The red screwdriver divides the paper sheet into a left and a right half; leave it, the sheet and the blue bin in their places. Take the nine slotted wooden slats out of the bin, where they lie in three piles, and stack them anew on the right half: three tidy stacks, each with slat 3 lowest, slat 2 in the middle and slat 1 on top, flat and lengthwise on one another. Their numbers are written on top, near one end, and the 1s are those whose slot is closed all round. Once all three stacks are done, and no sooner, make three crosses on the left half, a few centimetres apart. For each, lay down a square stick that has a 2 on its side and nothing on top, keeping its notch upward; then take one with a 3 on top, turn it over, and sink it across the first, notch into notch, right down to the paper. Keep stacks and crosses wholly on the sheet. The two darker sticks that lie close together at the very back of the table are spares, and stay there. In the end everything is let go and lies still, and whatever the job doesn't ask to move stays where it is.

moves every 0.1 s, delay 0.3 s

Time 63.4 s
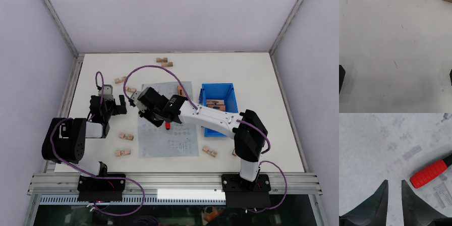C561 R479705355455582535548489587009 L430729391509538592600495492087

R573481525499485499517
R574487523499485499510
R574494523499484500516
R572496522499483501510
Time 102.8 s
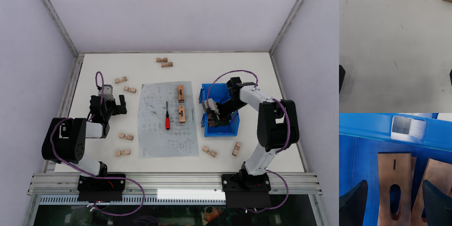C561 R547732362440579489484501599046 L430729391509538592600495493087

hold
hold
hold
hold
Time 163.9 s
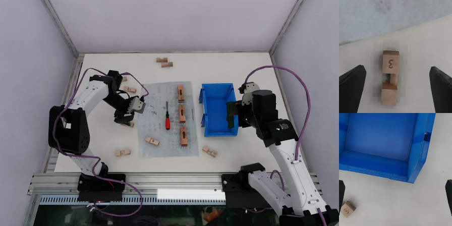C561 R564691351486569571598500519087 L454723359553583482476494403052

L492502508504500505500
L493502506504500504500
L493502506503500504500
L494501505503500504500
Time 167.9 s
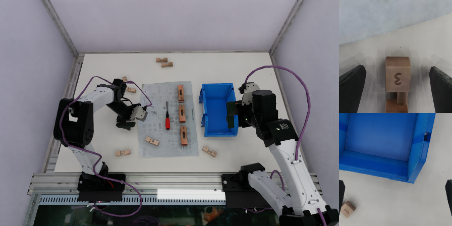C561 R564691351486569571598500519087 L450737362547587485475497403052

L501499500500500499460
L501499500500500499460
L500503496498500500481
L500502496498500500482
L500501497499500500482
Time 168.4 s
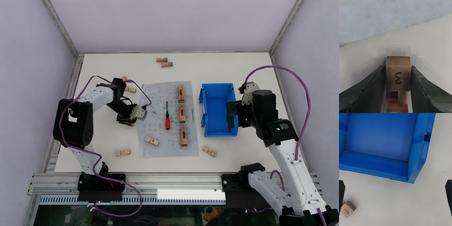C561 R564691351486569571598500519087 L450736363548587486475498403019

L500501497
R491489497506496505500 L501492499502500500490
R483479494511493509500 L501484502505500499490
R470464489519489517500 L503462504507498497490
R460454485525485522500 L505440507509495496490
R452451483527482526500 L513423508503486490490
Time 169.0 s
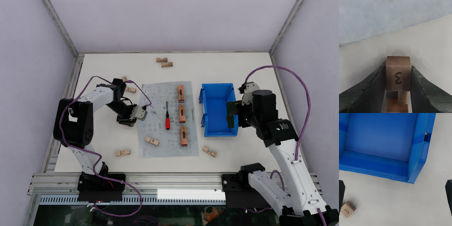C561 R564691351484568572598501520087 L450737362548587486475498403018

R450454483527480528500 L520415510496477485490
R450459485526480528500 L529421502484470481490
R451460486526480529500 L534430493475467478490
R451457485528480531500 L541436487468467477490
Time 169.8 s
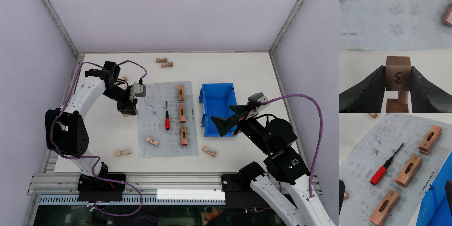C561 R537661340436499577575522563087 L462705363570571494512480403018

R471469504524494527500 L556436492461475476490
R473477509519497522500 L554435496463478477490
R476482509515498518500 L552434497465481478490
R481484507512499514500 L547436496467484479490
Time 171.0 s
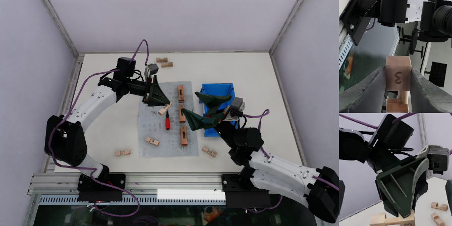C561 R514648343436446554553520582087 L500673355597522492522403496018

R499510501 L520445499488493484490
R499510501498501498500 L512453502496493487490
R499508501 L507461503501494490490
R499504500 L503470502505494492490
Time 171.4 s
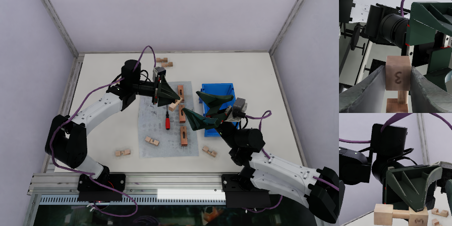C561 R515648343437445554553520582087 L508665354599509492511404524019

L503475501506495494490
L502477501507495494490
L502478500508495495490
L502479500508496495490
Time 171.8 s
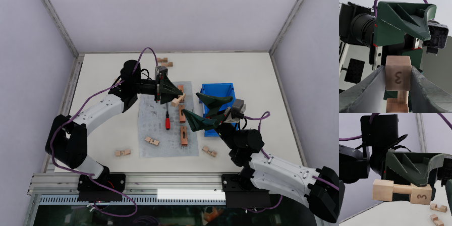C561 R515650343436446555554520582087 L510661355600505493506405530019

R499502501 L501483499507497496490
R499502501 L501489500505499497490
R499502501 L501495502
L500499502
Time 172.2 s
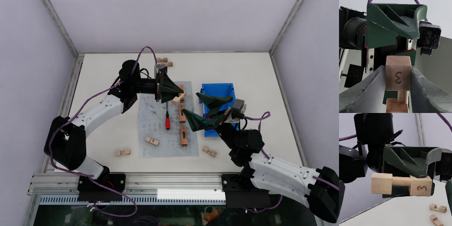C561 R515649343437446555554520582087 L510656354600501496502403525019

hold
hold
hold
R492502506
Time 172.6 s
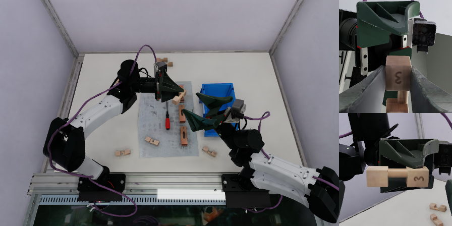C561 R515650343436446555554520582087 L510655354600500497501403523019

R486503511499499500500
R483501513 L501502502
R488495509 L501503501
R493481503503499506500 L501503501
R497467499506499509500 L500503501
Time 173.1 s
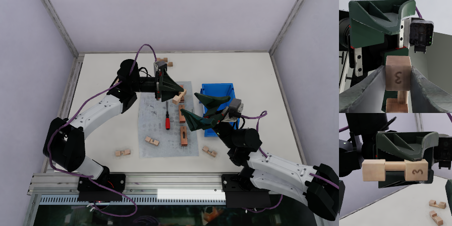C561 R511656346434452558555521581087 L510654354600500497500402522019

R495467501506499509500 L500502500
R494472503505499508500
R495474502504499507500
R495474502504499508500
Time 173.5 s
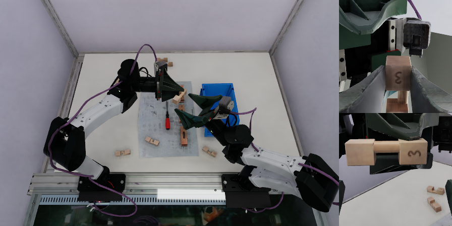C561 R508658349433454558555521580087 L510655355600500497501403523019

R495473501505499508500
R497474501505499508500
R500475499504500507500
R502473498505500508500
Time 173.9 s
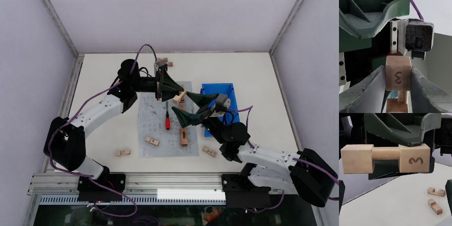C561 R506658350433455558555521581087 L510655355600500497501403523019

R503472497505500508500
R503472497505500508500
R503473498504500507500
R502477498504500506500
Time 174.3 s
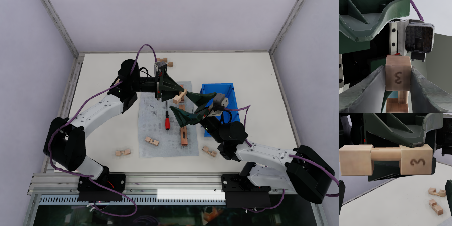C561 R505658351433454558555521581087 L510655355600500497501403523019

R502485498502500504500
R502494498
hold
hold
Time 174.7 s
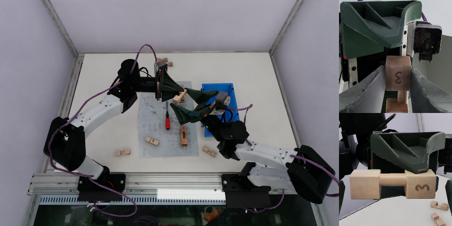C561 R505652350435448556554521581087 L510655355600500497501403523019

hold
R499502501
R499502501
R499502501
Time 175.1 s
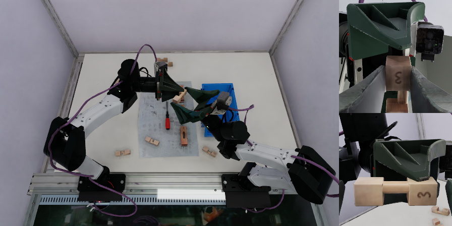C561 R506651350436447556554521582087 L510655355600500497501403523019

R499502501
R499502501
R499502501
R499502501
R499502501500500500460
R499502500500500500460
R499501500500500500460
R499501500500499500460
R499501500500499500460
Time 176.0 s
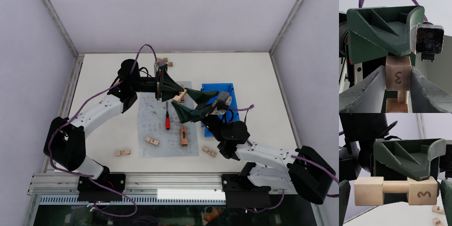C561 R505651350436448556554522581071 L510655355600500497501403523019

R499501500500499500460
L500500500500499500540
L500500501500499500540
L499500501500499500537
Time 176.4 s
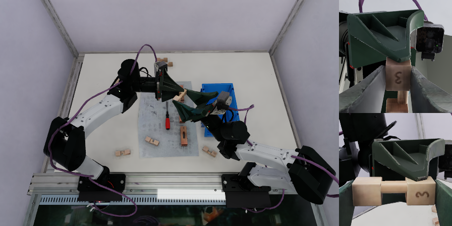C561 R506651350436448557554522581064 L510655354600500497501403523019

hold
R501498498 L491501506
R501498498 L484502510
R509497493 L466505522502498501500
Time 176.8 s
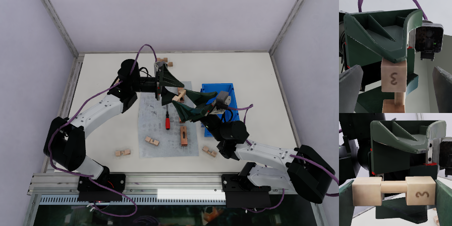C561 R505652350436449557554523581064 L510655354600500497501403523058

R517496489 L450507534505497502500
R522499484499500495490 L442511543513492504500
R523510483496499488490 L443512547520489506500
R519526486490499477490 L448516548525488510500
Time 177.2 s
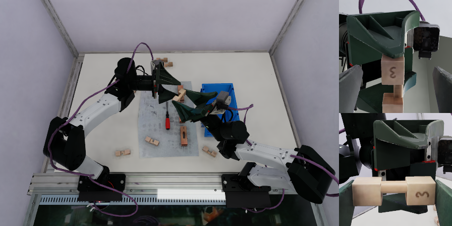C561 R506649349436446555553522582064 L503656360600500501500402521058

R513541490486498469490 L451522549527486514500
R496558494480497460490 L453532549525485520508
R484565497478495455490 L455540548523484525508
R467579500476493450490 L457548548521484531511
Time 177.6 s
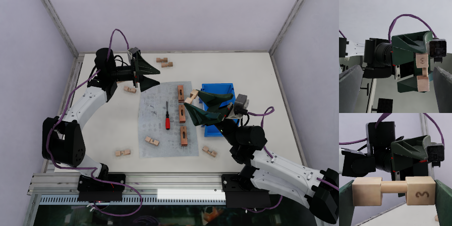C561 R516643341433448553552518583064 L485658376598505518505400500058

R458592501474492447490 L457554547518484536506
R451597502475491447490 L456560544516486540510
R451595503476491449490 L455563542514488543506
R456587503480492454490 L454565540512491545510
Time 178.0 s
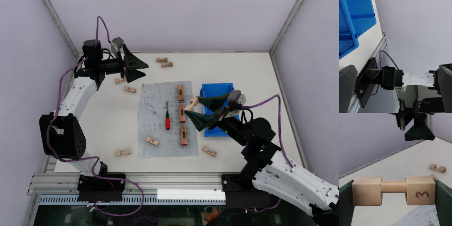C561 R510653339418484554553514584064 L473667390591521537531407479070

R459577502482492458490 L452565540511492546506
R462570501485492462490 L452566538509494547510
R463568502486492463490 L452566536508495548506
R469574501487493465490 L456568533507497547500
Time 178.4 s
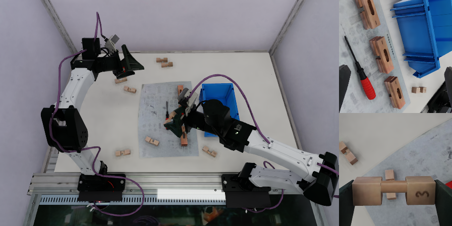C561 R491681340417538541548512587064 L462683402573547550565430471081

R475580500488493466490 L459570530506498546500
R486579499490494471490 L468572524503500542500
R492574500493495475490 L474574521502501538500
R500558499496497483490 L481567515501501527500
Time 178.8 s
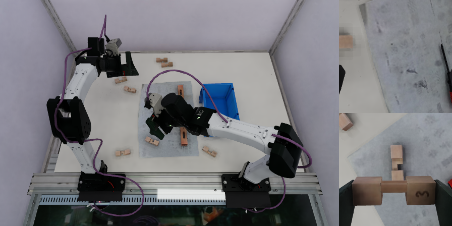C561 R477702342432568526545511589064 L449702411545570556589466471087

R502543500499497490490 L486558510501500518500
R503528500501498495490 L490535509502499510500
R502521502502499498490 L494516510504499505500
R504518501502499498490 L498506510504499502500
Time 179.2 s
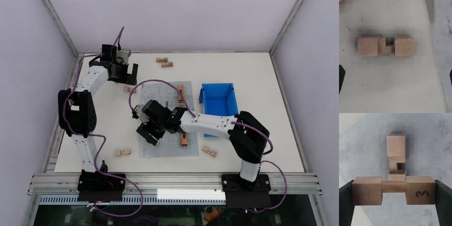C561 R474722341446582518544510589064 L445720414526580554594491468087

R507519499501499496490 L500505507
R509516499501499496490 L501507503
R508514499501499496490 L501508501
R509513498501499496490 L501508500
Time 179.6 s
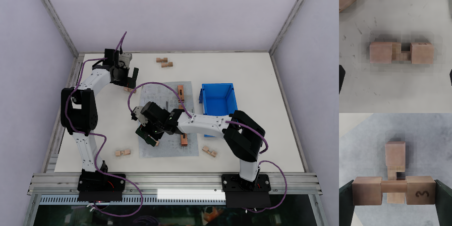C561 R473725342445582518544510589064 L442724415521580557595498469087

R509514498501499495490 L501506500
R509513498501499495490 L501504500
R506508499501499497490 L501502500
R504504500
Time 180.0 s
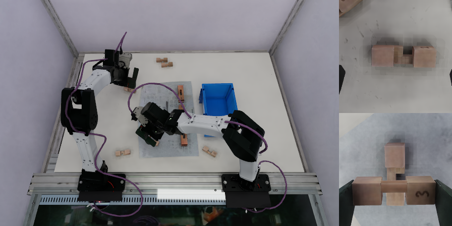C561 R473727341446582518543509590064 L442726416520580557595498469087

R502501500
hold
R500498501
R499498501
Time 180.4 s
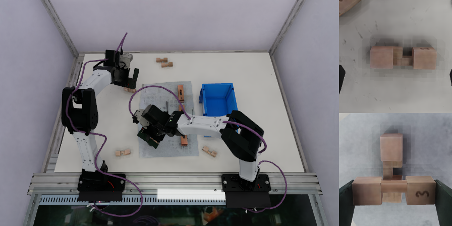C561 R475729341448584518543507590064 L443726416520580557595498469087

R499498501
R499498500
R499498500
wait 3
R499501501501500501490 L503511501
R499504501502500501490 L505520501
R499504501 L505521501
R500506501 L504523500
R499506501 L502518502
R499506501 L500514504
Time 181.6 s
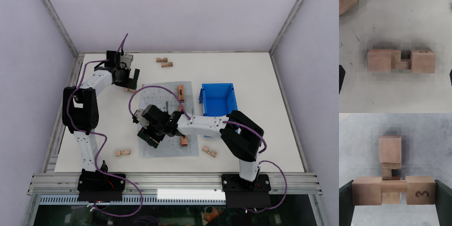C561 R475729341448583518543507590064 L443729416520580556595498469087

R499508500 L500514503
R500509499 L500510503
R500510500 L500506502
R498510500 L500502502
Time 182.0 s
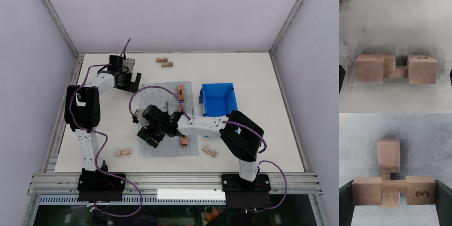C561 R474729342446582520543506590064 L444736416520581555595498469087

R497509501
R495508502
R494505503
R492503504
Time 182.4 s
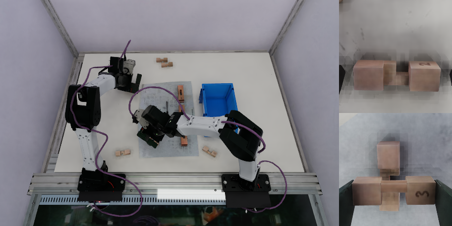C561 R474731342447583519543506590064 L444737416520580556595498469087

R493504503
R495504502
R496504502
R497504501
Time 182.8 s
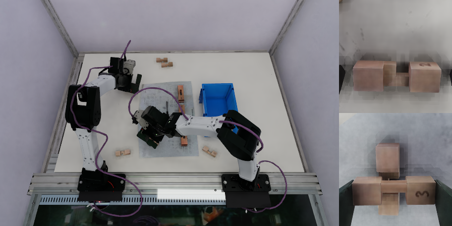C561 R473732342447583519543506590064 L444737416520580557595498469087

R496501501
R496500502
R496499502
R496498502
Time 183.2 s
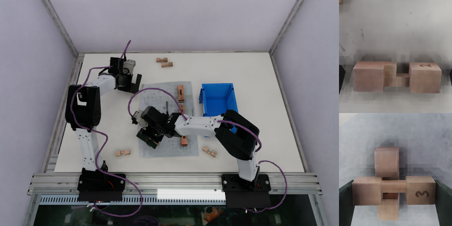C561 R473733342448583519543506590064 L444737416520580557595498469087

R497497502
R498497501
R498497501
R499498501
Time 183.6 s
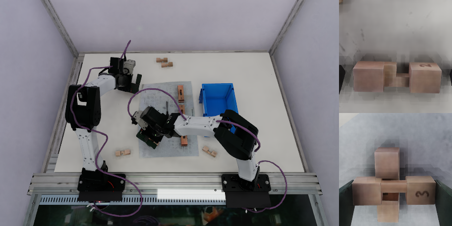C561 R473734342448583519543506590064 L444737416520580557595498469087

hold
hold
hold
R500500500501500500514
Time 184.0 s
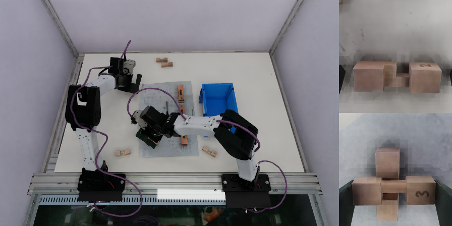C561 R472733343448583519543506590064 L444737416520580557595498469087

R500500499501500500509
R500500499500500500508
hold
hold
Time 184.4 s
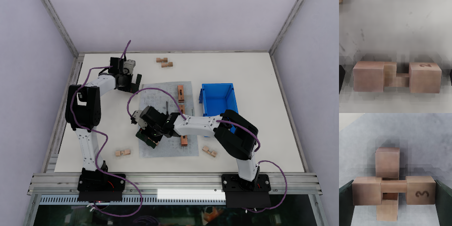C561 R472733343448583520543505590074 L444737416520580557595498469087

R500501499
R499501497
R499502496
R498502494
R498503494
R498503494
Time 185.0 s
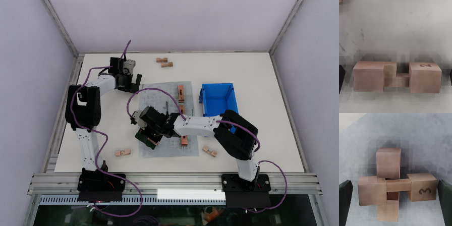C561 R472733342448583520542505590073 L444737416520580557595498469087

R499504494
R500504496
R501504497
R502504498
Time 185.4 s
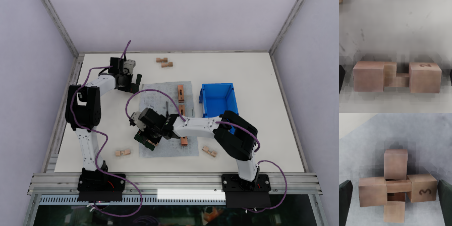C561 R471733341447582520541505591073 L444737416520580557595498469087

R502504499
R502504499
R502504499
R502504499
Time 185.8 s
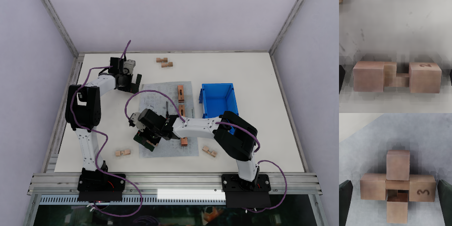C561 R471733341447582520541505591073 L444737416520580557595498469087

R502504499
R502504499
R503504499
R502503499
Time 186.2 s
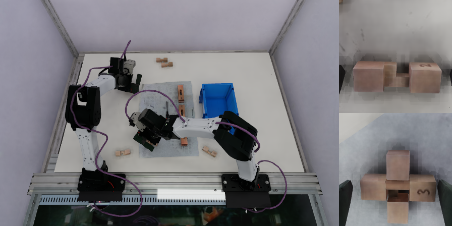C561 R471733341447582520542505590073 L444737416520580557595498469087

R502502499
R502502499
R502502499
R502502499
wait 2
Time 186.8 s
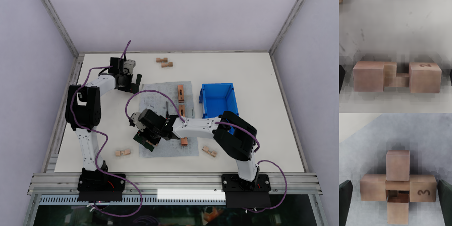C561 R471734340447583520543506590073 L444737416520580557595498469087

hold
hold
R500500501501500500507 L500500500500501500460
R501500502501500500507 L500500500500501500460
R499490502502500503506 L500492501501501500460
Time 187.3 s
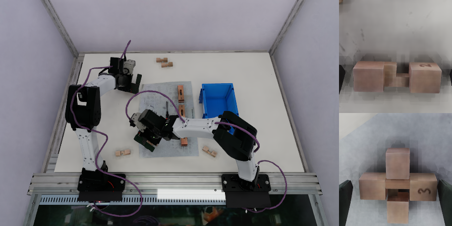C561 R471734340448583520543506590073 L444737416520580557595498469087

R498480502502500505500 L500483503503501500460
R498458504504502510500 L502466504508501500460
R498435506506504514500 L503449507512502499460
R512417509506512517500 L513436502517508502490
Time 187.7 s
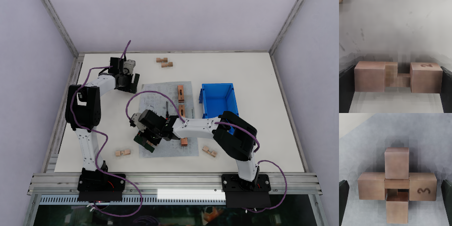C561 R471735340448583520543505590079 L444737416520580556595498469065

R526410512505521517500 L522432495520514504490
R551424513502526512500 L536447481516520506490
R571441517499529507500 L544461473513524507490
R586460518497529501500 L550483467506526506490
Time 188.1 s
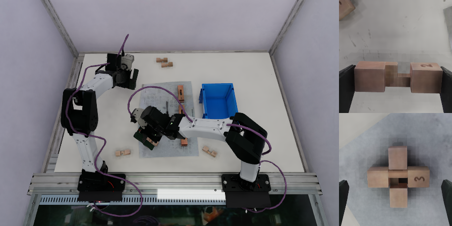C561 R472717341439574528547506588079 L446722415522573565594502465064

R593471516496528498500 L553501460499527505490
R596479511497526497505 L549521460491523502490
R598485508498525496505 L544535460486519501490
R599490505499525495506 L531545469484512499490
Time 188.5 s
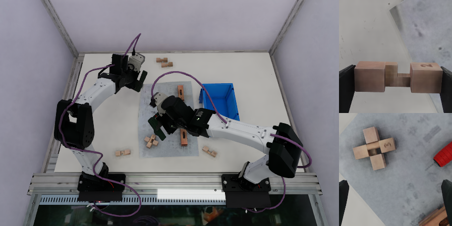C561 R492699347442569544568510573079 L461712405533569565583511445064

R598492504500525494500 L522553477484507499490
R597495502501524493500 L513554486487503499490
R598497501501523493500 L508549492491502498490
R595499499501522492500 L508533499496501497490
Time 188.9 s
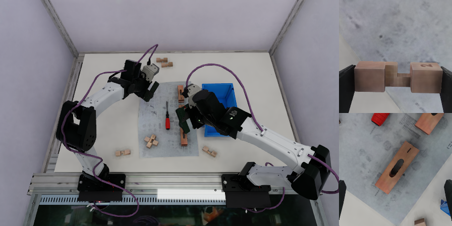C561 R517694350454569556582510556085 L471719396541575552574506433064

R591500498500520492500 L509522505500501496490
R569502495499513493500 L509513507501501496490
R551504493498507495500 L508510506501501496490
R524505492497500496500 L508508505500501497490
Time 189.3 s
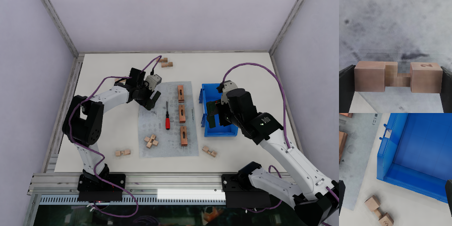C561 R547691353475567570595505529086 L471732391540581544573501432064

R509504492498496498500 L507508504499501497490
R500502494498495499500 L507508503499501497490
R498501494499496500500 L507508503499501497490
R499501495499497500500 L506506502
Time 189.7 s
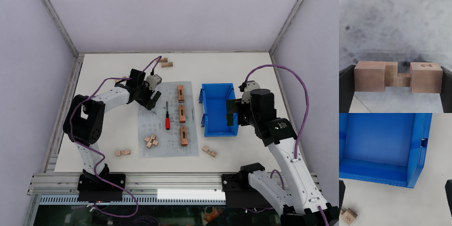C561 R564691353489568572599500516086 L472733392540580545573501432064

R500500496 L504503502
R500501496 L503499502
R500501497 L502498501
R500500498 L500499500
